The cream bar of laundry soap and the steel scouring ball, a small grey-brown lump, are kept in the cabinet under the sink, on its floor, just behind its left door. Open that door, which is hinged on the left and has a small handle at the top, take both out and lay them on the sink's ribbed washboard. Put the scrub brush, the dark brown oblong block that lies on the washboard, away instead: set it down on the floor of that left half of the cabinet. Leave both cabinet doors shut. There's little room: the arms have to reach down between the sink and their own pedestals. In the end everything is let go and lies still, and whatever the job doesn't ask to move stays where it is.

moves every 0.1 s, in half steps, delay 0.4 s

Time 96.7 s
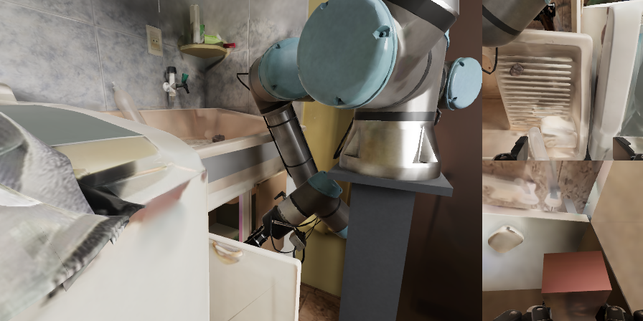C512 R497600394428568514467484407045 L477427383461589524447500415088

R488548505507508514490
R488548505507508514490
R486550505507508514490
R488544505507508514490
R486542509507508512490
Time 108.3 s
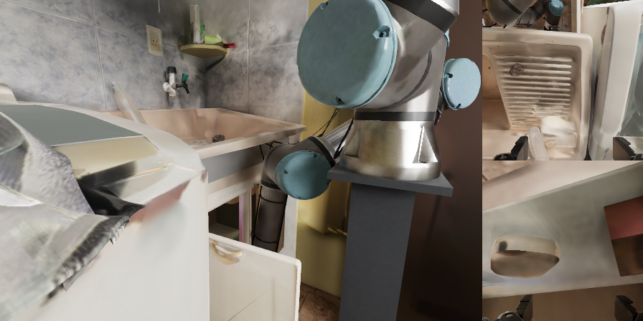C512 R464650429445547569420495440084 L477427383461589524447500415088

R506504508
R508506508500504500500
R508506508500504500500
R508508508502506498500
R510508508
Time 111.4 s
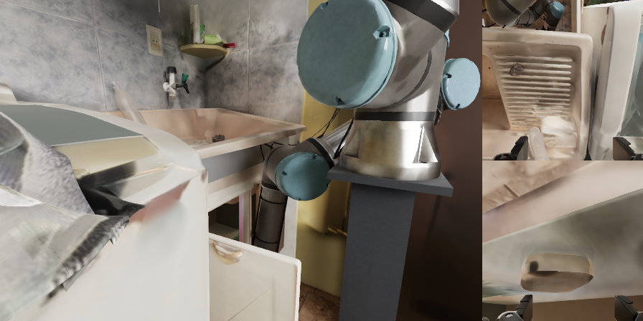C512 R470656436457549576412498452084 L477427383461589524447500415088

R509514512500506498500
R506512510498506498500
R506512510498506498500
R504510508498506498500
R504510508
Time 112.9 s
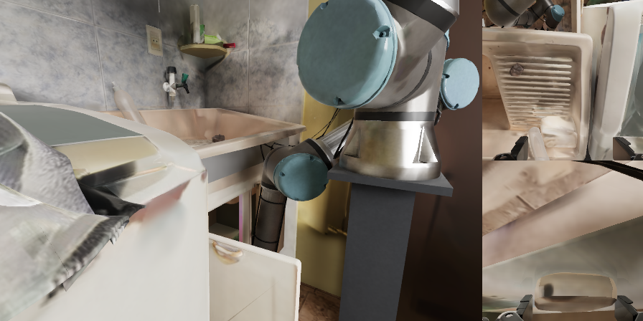C512 R474661439466552578408500460084 L477427383461589524447500415088

R502508504498504500500
R502506504
R502504504
hold
R500502502500500500460
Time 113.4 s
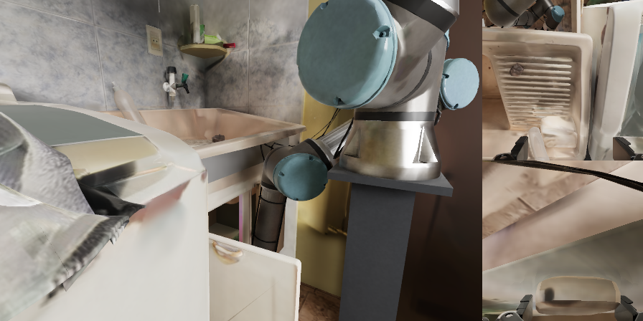C512 R474662440467552579408500462084 L477427383461589524447500415088

R500500502500500498460
R500500502500500498460
hold
R498500500500500500460
R498500500500500500460
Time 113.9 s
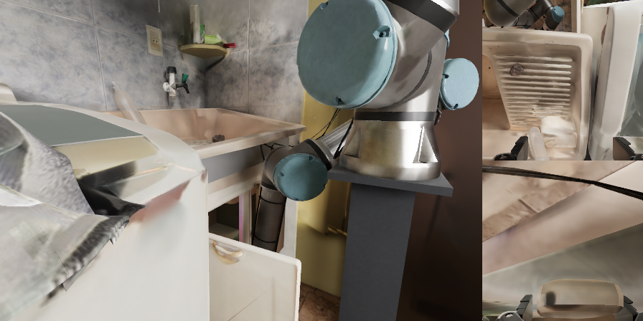C512 R474663440468553579407500463084 L477427383461589524447500415088

R498500500500500500460
hold
hold
hold
hold
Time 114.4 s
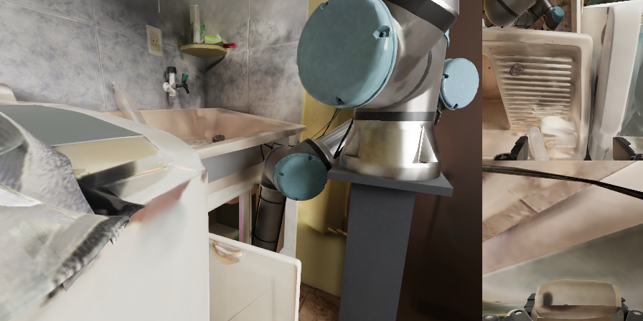C512 R474663441469553579407500463074 L477427383461589524447500415088

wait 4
R504484494502494504490
R510468490504488508490
R515456485507482512490
R517448481507480514490
R517446477507478516490
R517448475505476516490
R517452473503474516490
R517454471503472516490
R519456471503470516490
R521456469503470514490
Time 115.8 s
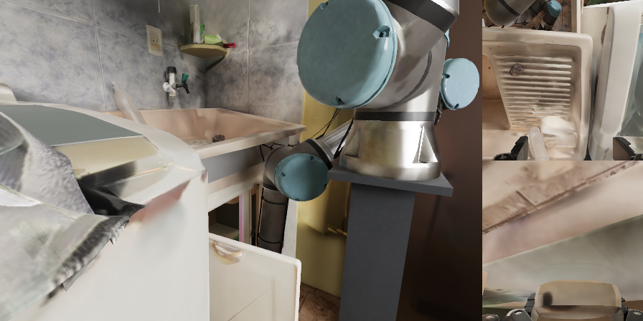C512 R477657439459549577411497455074 L477427383461589524447500415088

R524456467505468514490
R526452463505468512490
R521464471504474510490
R515474479502482506490
R509484488502490504490
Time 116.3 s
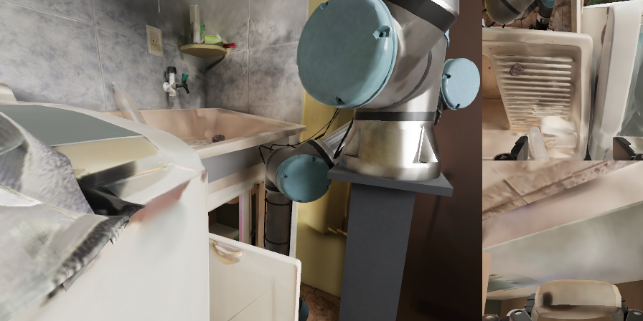C512 R479651435445544571419490443074 L477427383461589524447500415088

R506492492
R504496496
R502498496
hold
hold
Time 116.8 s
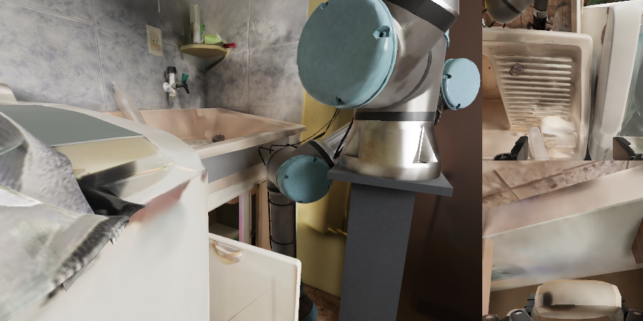C512 R481646431435541564426488433074 L477427383461589524447500415088

hold
hold
hold
hold
hold
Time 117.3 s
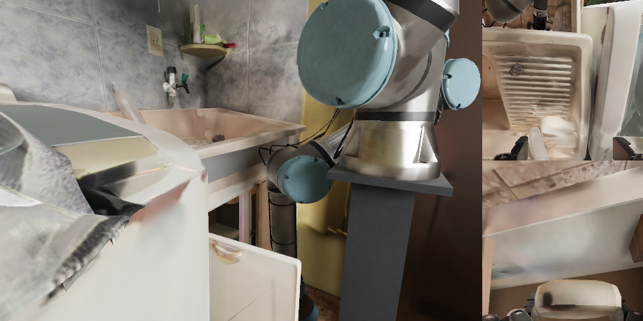C512 R482645430434540564427488433074 L477427383461589524447500415088

R505486488498492502490
R513474475498486502490
R520462463498482502490
R520452455498480500490
R522448453498480498490
R522446451498482494490
R522446453498484494490
R522444453496484492490
R522444453496486490490
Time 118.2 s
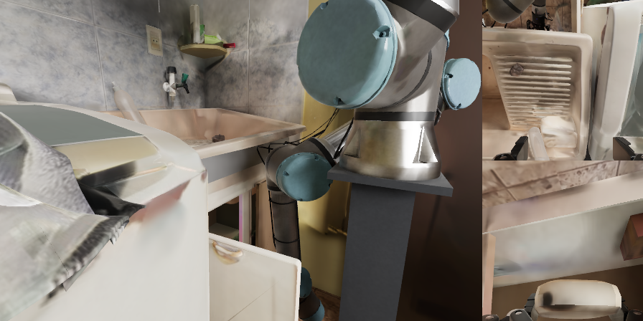C512 R484642427430540559431487428074 L477427383461589524447500415088

R522444455496486490490
R522442455498488490490
R520442455498488490490
R520442453500490492490
R520442453500492492490
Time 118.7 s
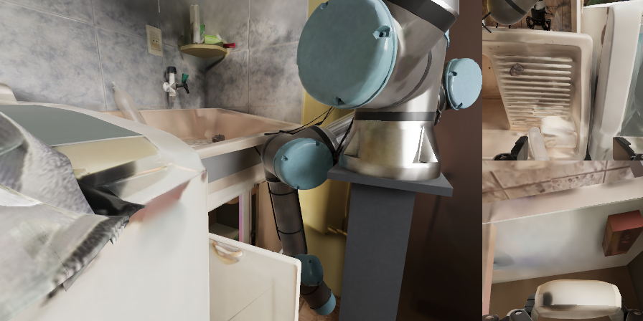C512 R488634420427544553437489423074 L477427383461589524447500415088

R518442455500492490490
R518440457500492490490
R518438459499490488490
R520436461499490488490
R522422463495486482490
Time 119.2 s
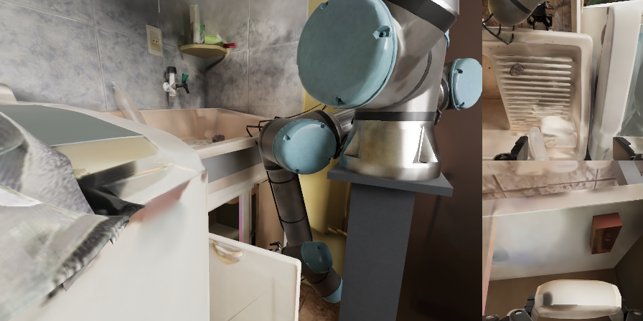C512 R491626413427548548441491420074 L477427383461589524447500415088

R523408469491482478490
R525388475483478469490
R527370481478476461490
R533352486472476455490
R537340488470476451490
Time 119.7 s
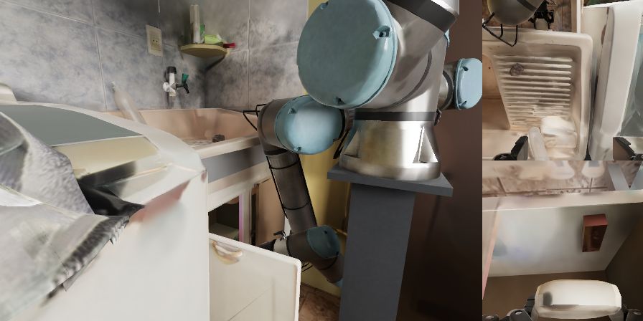C512 R495617407428553544445494417074 L477427383461589524447500415088

R547328488468478453490
R542364490474484465490
R547360488476486467490
R553356483479486469490
R561342477479486469490
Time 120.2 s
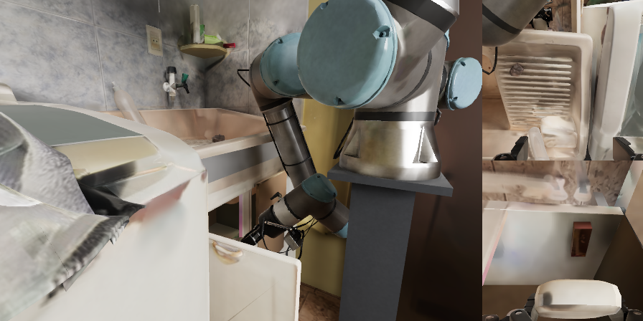C512 R498598404436571529454495411074 L477427383461589524447500415088

R569328473479486473490
R555366477485490481490
R559364473485490483490
R561360471487492487490
R567346467489492488490
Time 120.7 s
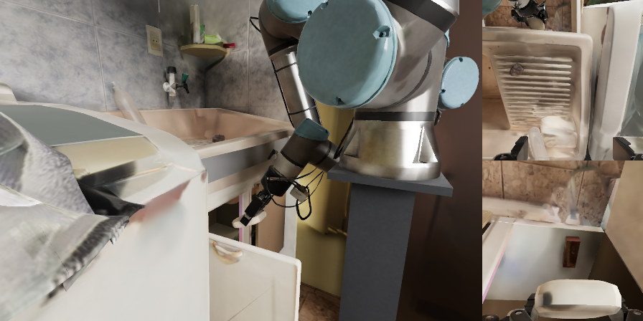C512 R505576402449585514460492409074 L477427383461589524447500415088

R568332463490494492490
R555368471494496496490
R555364469494496500490
R547356470496500504490
R543338468496504508490
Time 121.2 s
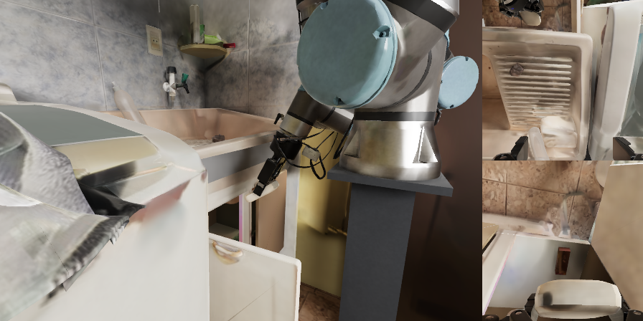C512 R514553398457590506463488408074 L477427383461589524447500415088

R527324475499510512490
R511316483501514516490
R504358490503512512490
R478368505505516514490
R459376516507520514490
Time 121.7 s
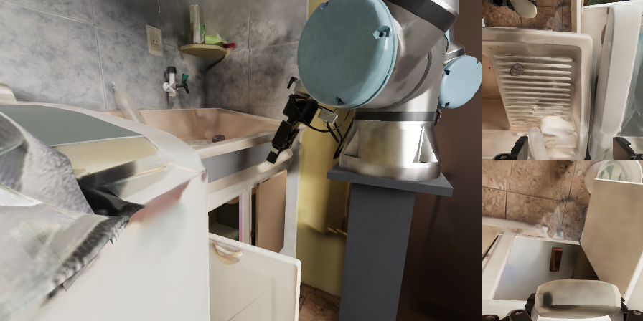C512 R521531393456590503464486408074 L477427383461589524447500415088

R451402522507520512490
R449424524506518510490
R453446524504514508490
R457462524504512506490
R457470524504510506490
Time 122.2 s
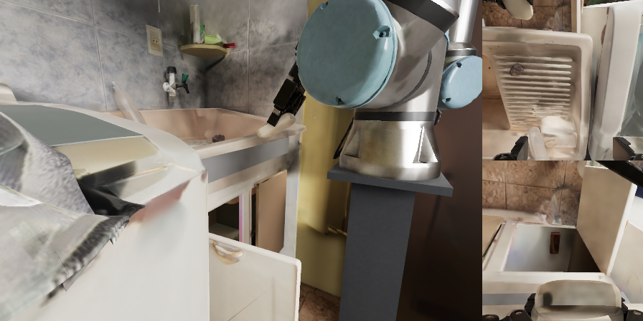C512 R520509393451587508458485411074 L477427383461589524447500415088

R459474524504510506490
R459478524504510504490
R461480522504510504490
R461484524504510504490
R461488524504510502490
